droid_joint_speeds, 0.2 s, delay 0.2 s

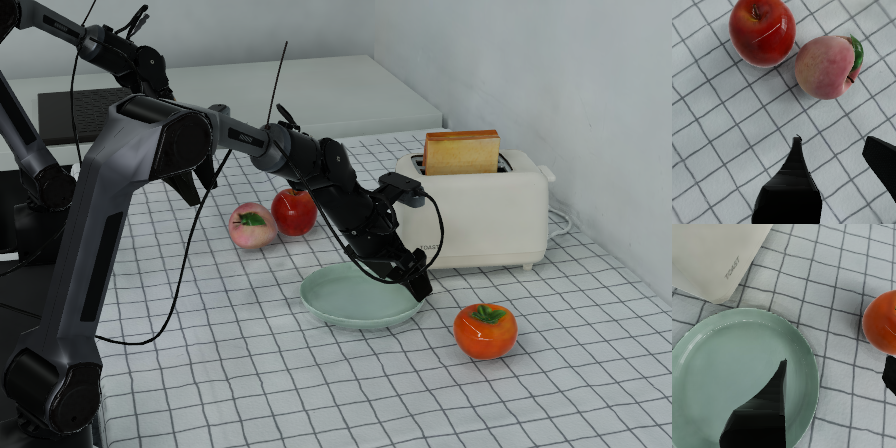R joints 31 115 -83 -27 32 36, 456 -75 78, 55 7 -83, 26 -96 9, 86. L joints 20 69 -32 -30 44 72, 236 301 84, 35 -22 -91, -55 -84 -1, 58. Camera 57 -1194 679, 24 88 -40, 96 -26 0

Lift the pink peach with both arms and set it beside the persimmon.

[0.16, 0.13, -0.32, 0.80, 0.27, -1.32, 0.26, 0.14, 0.32, -0.17, -0.18, 0.18, 0.69, 0.53]
